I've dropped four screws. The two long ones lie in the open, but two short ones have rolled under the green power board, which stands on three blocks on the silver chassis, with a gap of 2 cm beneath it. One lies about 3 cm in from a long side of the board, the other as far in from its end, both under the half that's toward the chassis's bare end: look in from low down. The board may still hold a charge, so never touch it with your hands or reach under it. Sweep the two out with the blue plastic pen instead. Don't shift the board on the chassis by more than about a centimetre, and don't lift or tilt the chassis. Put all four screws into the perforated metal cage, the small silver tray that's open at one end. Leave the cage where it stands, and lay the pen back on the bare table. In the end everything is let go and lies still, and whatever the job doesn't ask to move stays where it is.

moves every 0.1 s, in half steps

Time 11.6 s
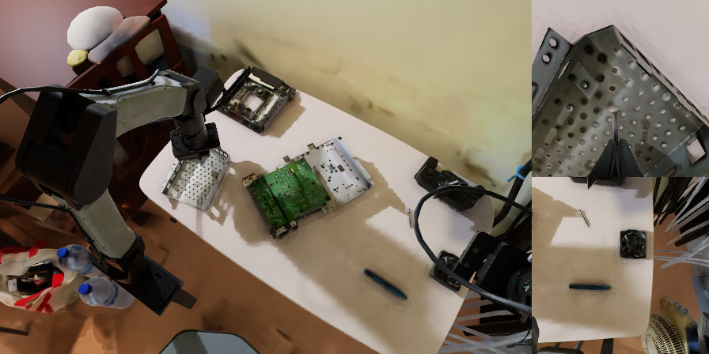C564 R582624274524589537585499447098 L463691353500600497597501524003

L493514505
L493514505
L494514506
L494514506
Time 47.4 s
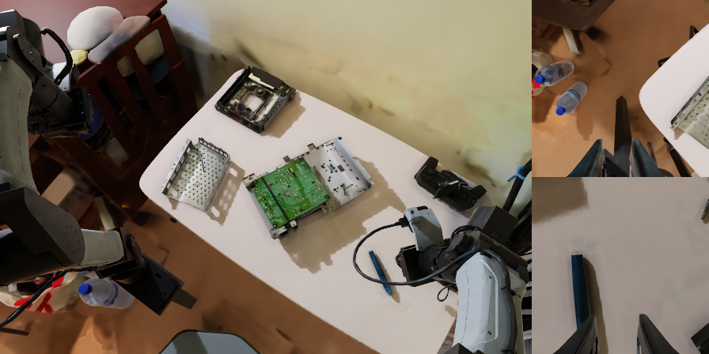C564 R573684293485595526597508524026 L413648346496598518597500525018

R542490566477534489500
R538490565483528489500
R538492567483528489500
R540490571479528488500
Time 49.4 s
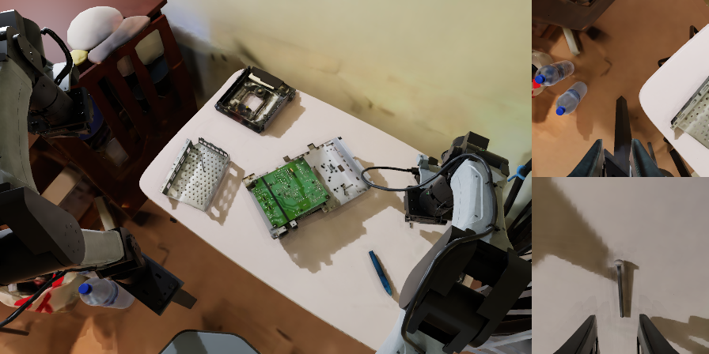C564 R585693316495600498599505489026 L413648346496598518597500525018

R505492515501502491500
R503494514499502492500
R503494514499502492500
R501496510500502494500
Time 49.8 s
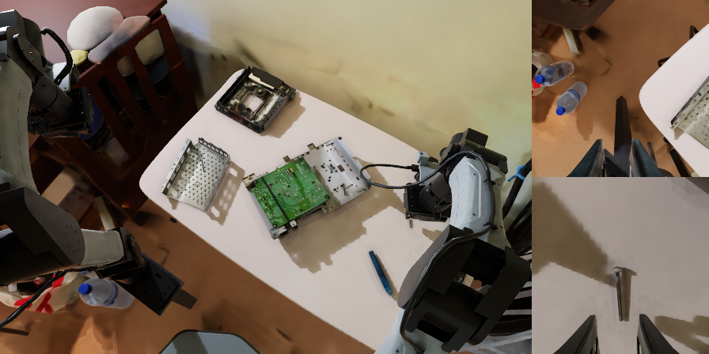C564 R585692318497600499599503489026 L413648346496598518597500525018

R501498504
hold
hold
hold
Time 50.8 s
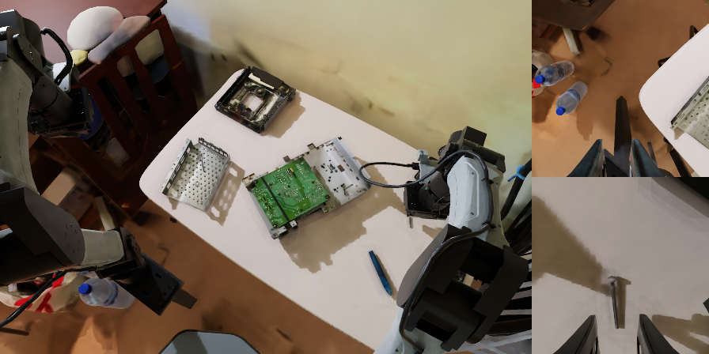C564 R586693319499600500599501488026 L413648346496598518597500525018

R492530484
R493532486
R493534486
R492536484
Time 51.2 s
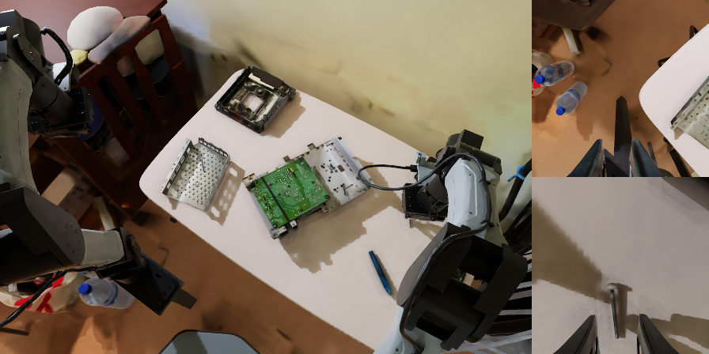C564 R586695319499600500599501488026 L413648346496598518597500525018

R492534482
R492526484
R494520483
R495518485
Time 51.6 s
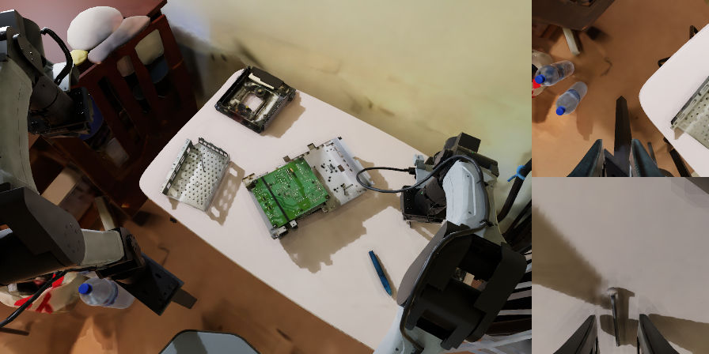C564 R586697318499600499599501488026 L413648346496598518597500525018

R495518485
R495516487
R495516487
R496512489
R497510491
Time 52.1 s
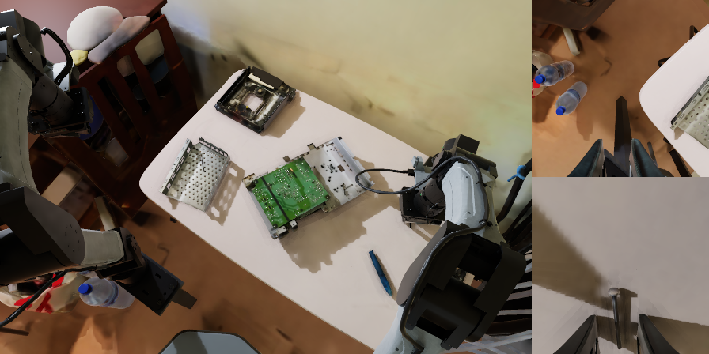C564 R585698318499600499599501488026 L413648346496598518597500525018

R497510491498500501474
R497510491498500501474
R494510489497500503493
R494508489
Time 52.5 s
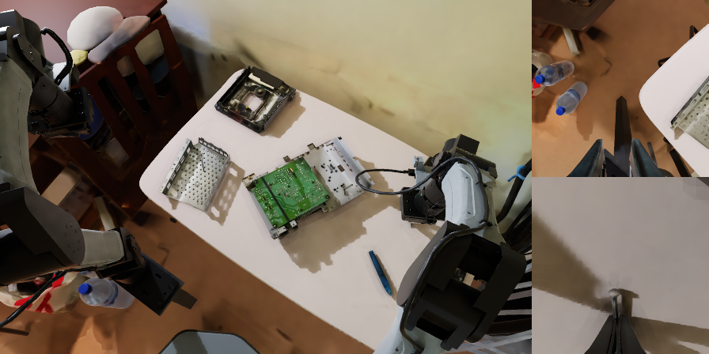C564 R586698318500600499599500488003 L413648346496598518597500525018

R494508489
R494508489
R494508489
R494508489
R494508489
R494508489
R494508489
R494508489
R494508489
R494508489
R494472489499496504498
R494436489504492505498
R492390496508488504498
R495346517520484502498
R505358532528486496498
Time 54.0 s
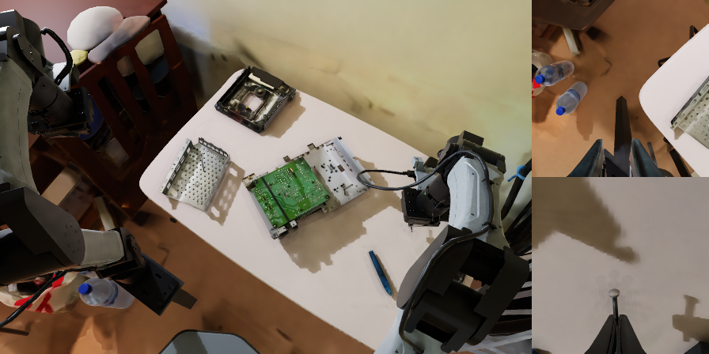C564 R583689314496600494600504492003 L413648346496598518597500525018

R482380540532486495498
R452408532525484498498
R439424526522484501498
R419436528520484502498
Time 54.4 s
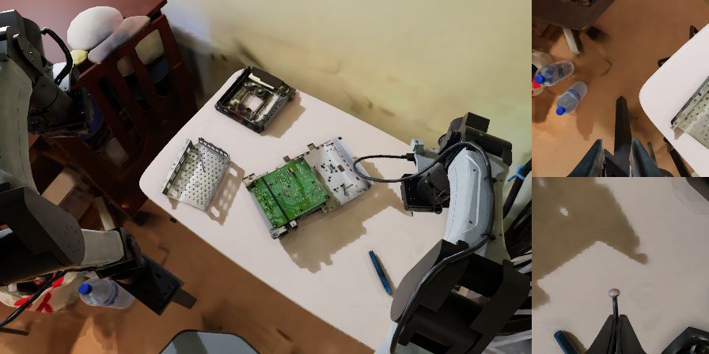C564 R578679319498600503600503499003 L413648346496598518597500525018

R411450523518486504498
R412464522517490505498
R411470523517492505498
R411468523518494504498
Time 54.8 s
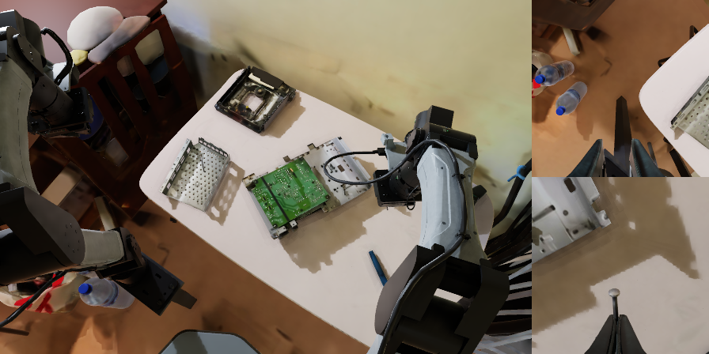C564 R566678321496600506600504507003 L413648346496598518597500525018

R412466522518494504498
R412464522518494504498
R412464522518494504498
R414466520517494505498
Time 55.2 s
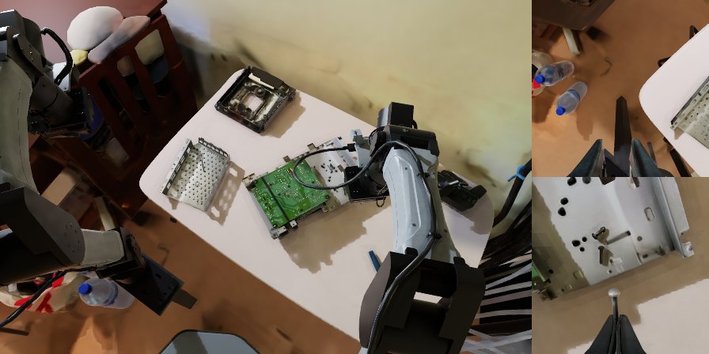C564 R550678325495599511599503514003 L413648346496598518597500525018

R412466520517494505498
R412466522517494505498
R414466522517496505498
R414466520517496505498
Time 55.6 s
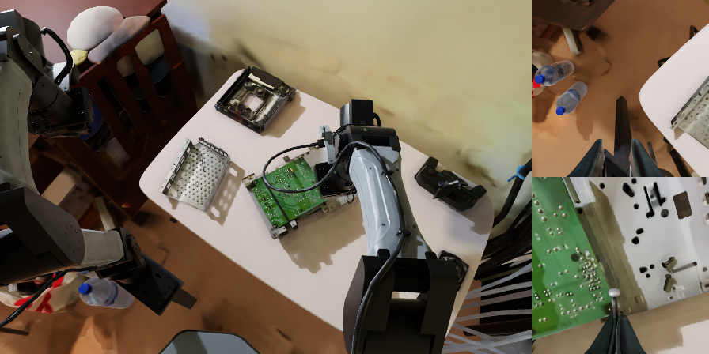C564 R538678328494599515598503519003 L413648346496598518597500525018

R414466520517494507498
R416466519517494505498
R416466519517494505498
R414466520517494505498
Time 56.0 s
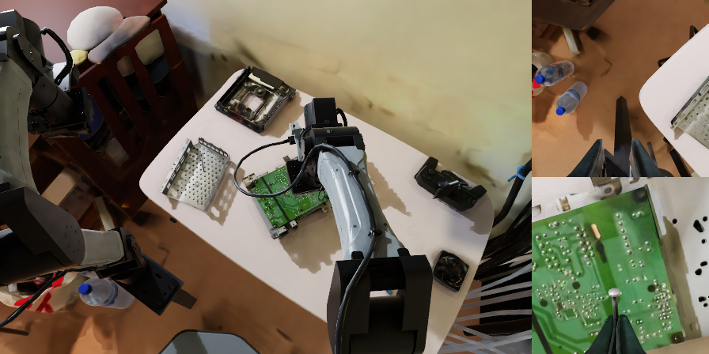C564 R522678332491598520597503525003 L413648346496598518597500525018

R419468522515496505498
R419470524515496505498
R418472533517496505498
R418474537517494505498
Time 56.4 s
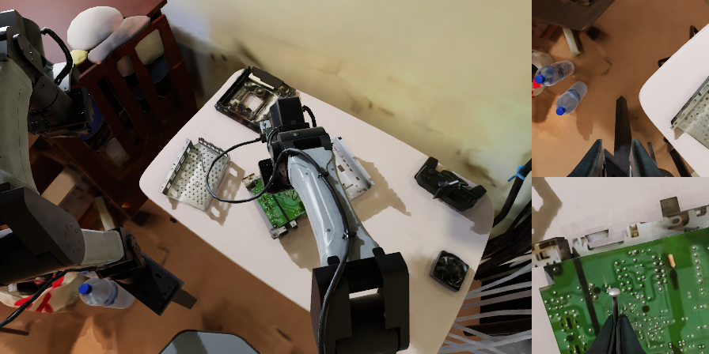C564 R508677333488596524595504531003 L413648346496598518597500525018

R415478536516494503498
R415480536516494503498
R418476537516496503498
R418476537516496503498
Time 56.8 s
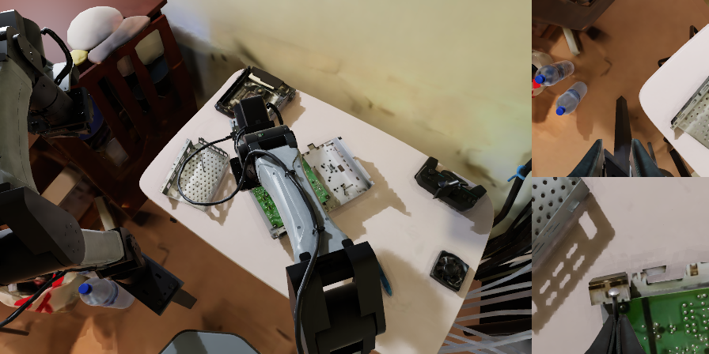C564 R495678336486595526593504536003 L413648346496598518597500525018

R416476540516496503498
R418478537516496503498
R417478535516494503498
R415476536516494503498
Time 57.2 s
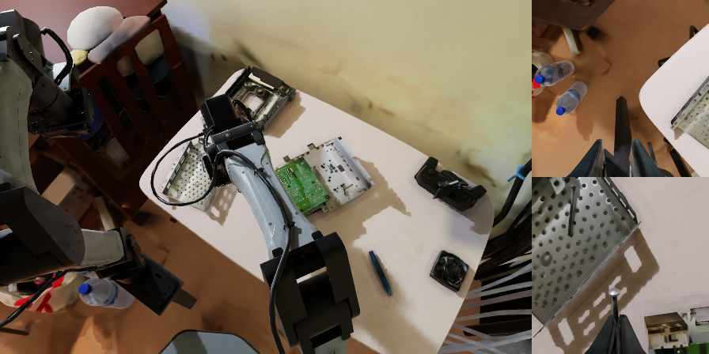C564 R480678340484594530591502541003 L413648346496598518597500525018

R418474537516494503498
R418488533514494504498
R423502529511496502498
R435508525509496501498
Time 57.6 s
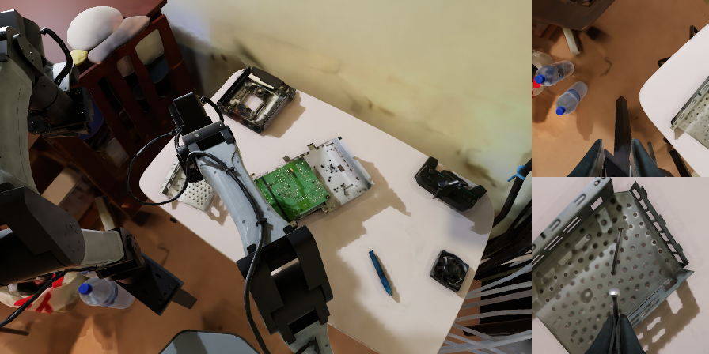C564 R467680344481592534589501546003 L413648346496598518597500525018

R452524521507498502498
R471528519504500501498
R481528517
R486516515
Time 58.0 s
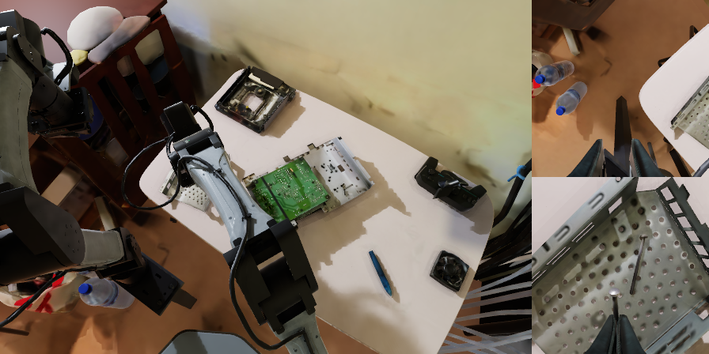C564 R462688345482593532588501547003 L413648346496598518597500525018

R488510513505502502498
R491510510
R494516506
R498524501499500498498
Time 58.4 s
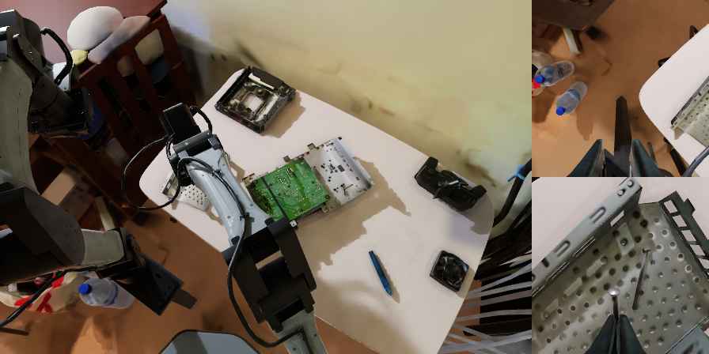C564 R461690347480592535588501547003 L413648346496598518597500525018

R499526498
R499524498
R499522498499500498498
R499520498
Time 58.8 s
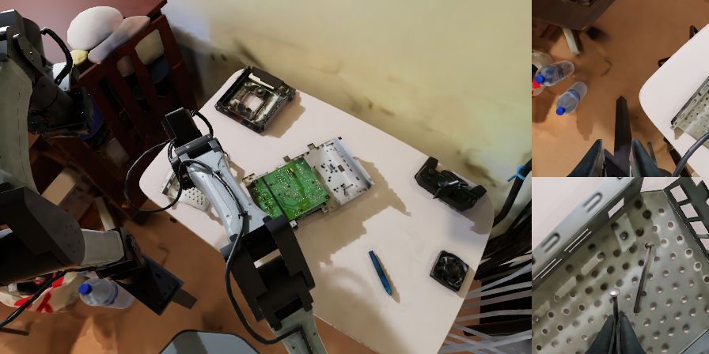C564 R461693346481592534588501547003 L413648346496598518597500525018

R498516501
R498510501
R498506501
R498504501499500498517
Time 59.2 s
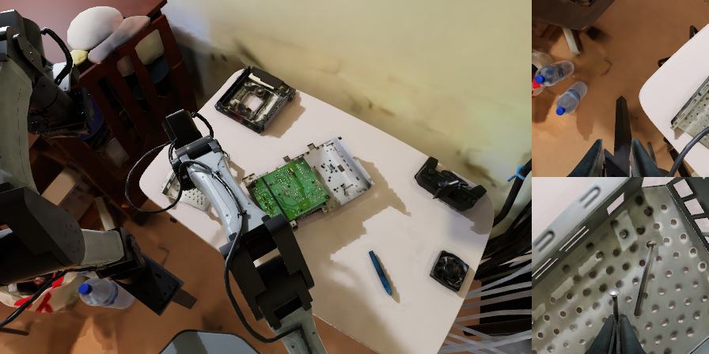C564 R461695346481592533588501547005 L413648346496598518597500525018

R498502501499500498517
R496502501502500499512
R497494503
R497492503
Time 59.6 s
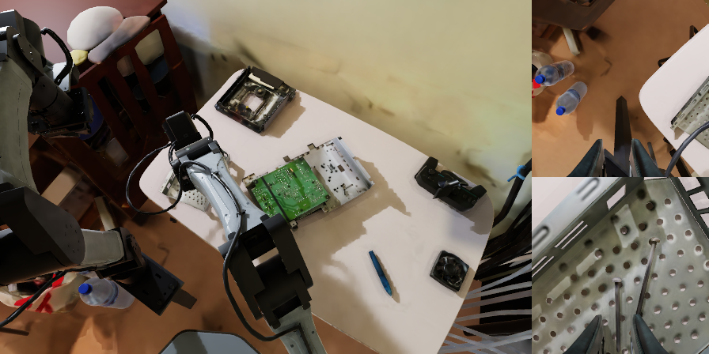C564 R461696346482593533588501547019 L413648346496598518597500525018

R497490503
R499490503
R499492503
R499492503
R498492501
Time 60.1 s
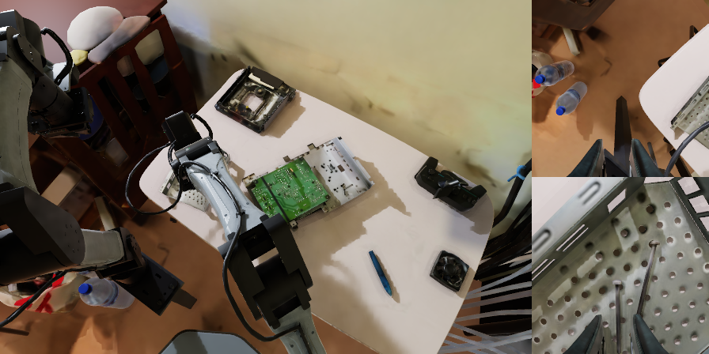C564 R461696346482592533588500547019 L413648346496598518597500525018

R500494500
R500494500
R500494500
R500494500
R500494500
R500494500
R500494500
R500494500
R500494500
R500496500
R500496500
R500496500
R500496500
R500496500
R500496500
R500496500
R500496500
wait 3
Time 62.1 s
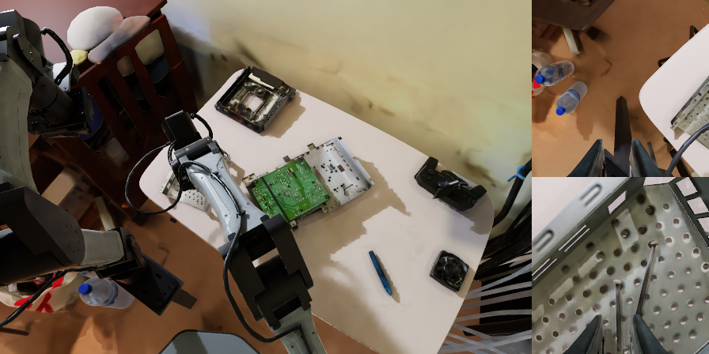C564 R461695346482592534588500547019 L413648346496598518597500525018

hold
R500464500
R500430500503500503500
R517390505506504504500
R529360511511506507500
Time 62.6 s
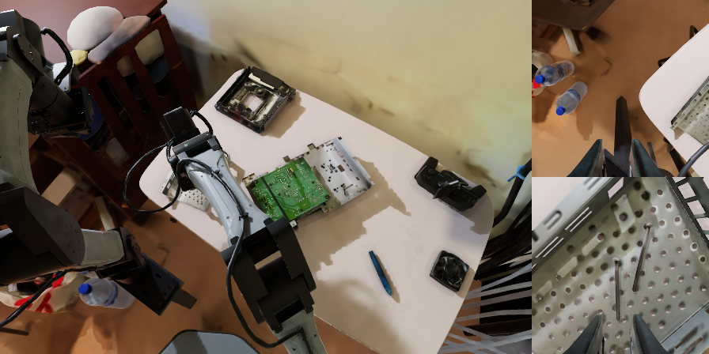C564 R463689343484594531588500547019 L413648346496598518597500525018

R553382511508510506500
R574424510502512506500
R587468508494514502500
R595504494486514496500
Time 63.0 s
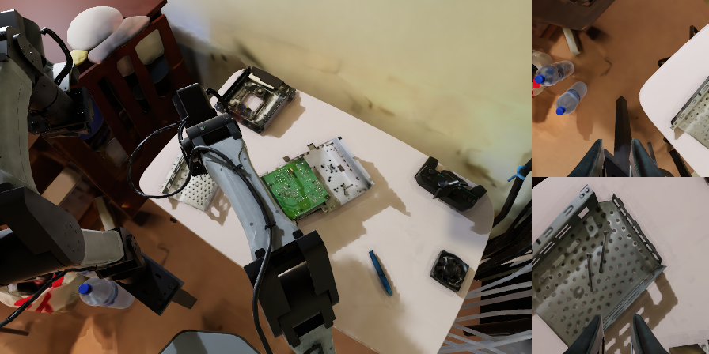C564 R473673345484592536591500541019 L413648346496598518597500525018

R592516485482512496500
R583514482482510498500
R584504485485508499500
R588498484485508501500
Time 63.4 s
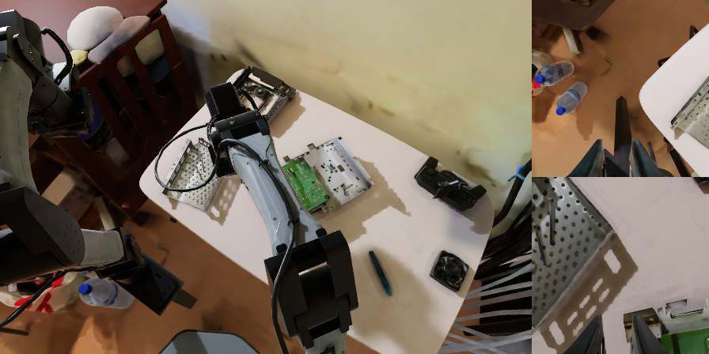C564 R486675342489595530594501534019 L413648346496598518597500525018

R583500484487506500500
R585502483485506499500
R585504483485506499500
R581506484485506499500
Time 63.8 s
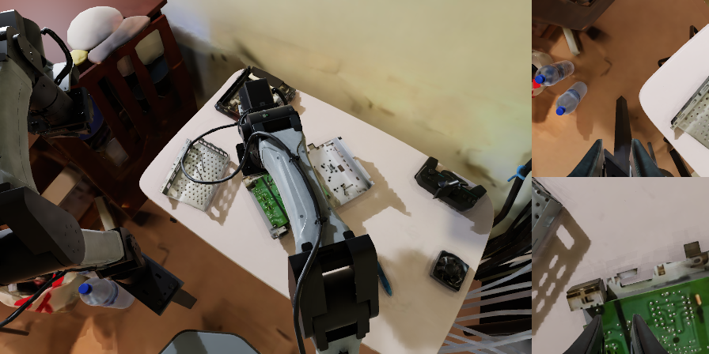C564 R501674340492597524597501526019 L413648346496598518597500525018

R583506484485506499500
R584504481485506499500
R581504482485506501500
R583502484485506501500
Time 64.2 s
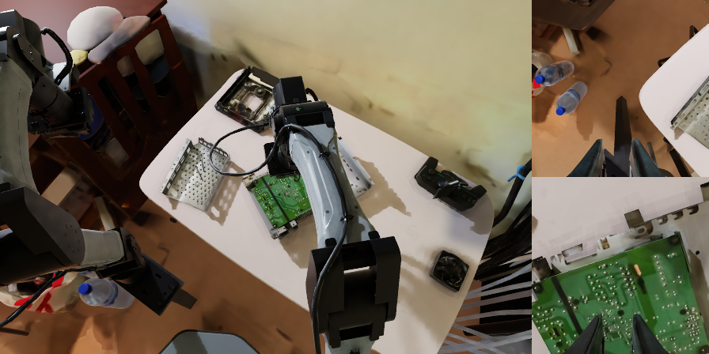C564 R514674338495598518598501520019 L413648346496598518597500525018

R585502483485506501500
R580500487487504500500
R581498491490506501500
R583494494490506501500
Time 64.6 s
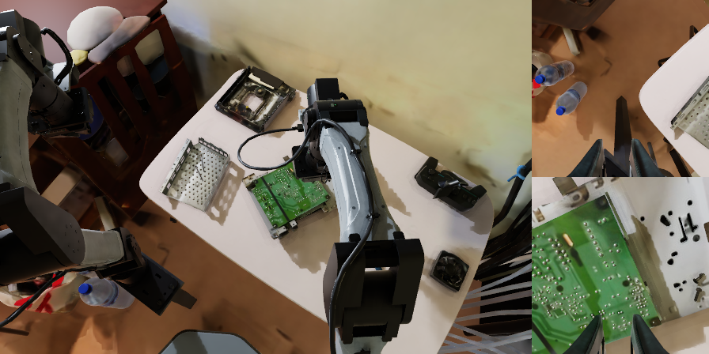C564 R529674334498600509599501512019 L413648346496598518597500525018

R580494498492506501500
R577510503492506501500
R568530500487504500500
R561540498485504499500
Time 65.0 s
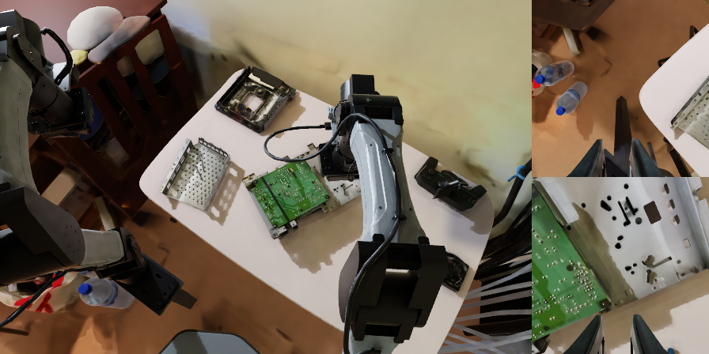C564 R541672332499600507600501506019 L413648346496598518597500525018

R549544500485502499500
R532550501487502500500
R523550505489500500500
R517552500489500500500
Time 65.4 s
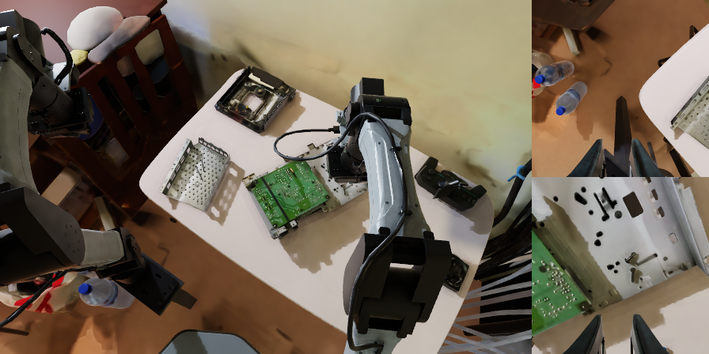C564 R544675332499600504600501504019 L413648346496598518597500525018

R517556500489500500500
R518558498487502500500
R519560493485502501500
R519562493485502501500
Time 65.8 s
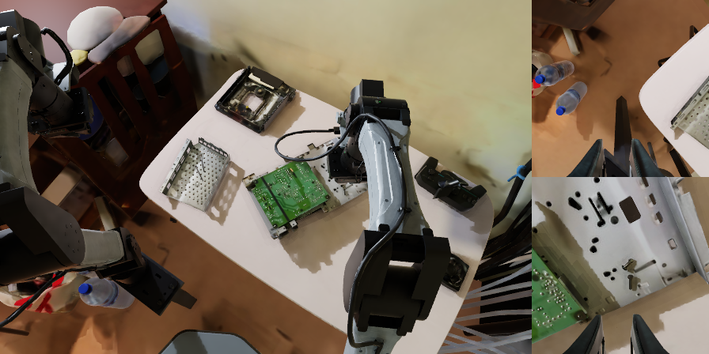C564 R545677333499600504600501503019 L413648346496598518597500525018

R516562492485502501500
R514556493485502501500
R514552493487502500500
R514548493487502500500
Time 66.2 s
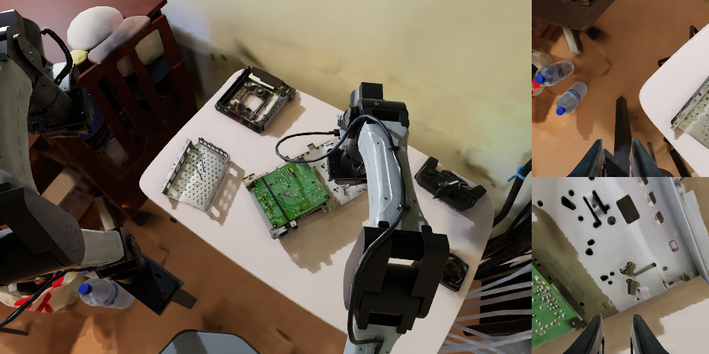C564 R545679333499600503600501503019 L413648346496598518597500525018

R513544493487502500500
R513542493487502500500
R513542493489502500500
R511534494492500501500
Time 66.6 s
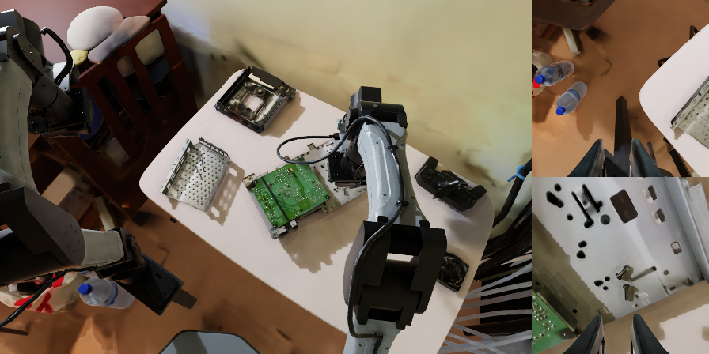C564 R546683332499600499600501502019 L413648346496598518597500525018

R507518495
R504508499
R500506500
R500506500
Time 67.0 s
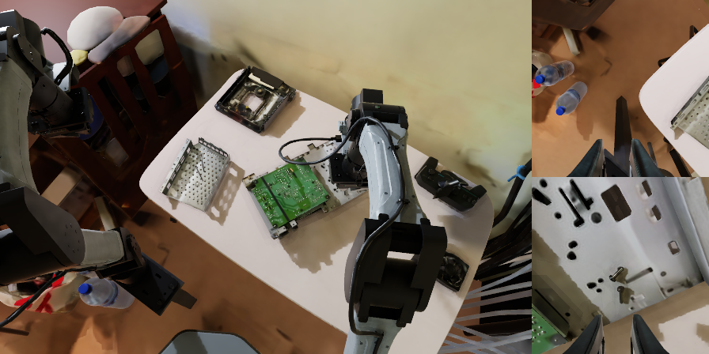C564 R547684332499600498600501502019 L413648346496598518597500525018

hold
hold
hold
hold
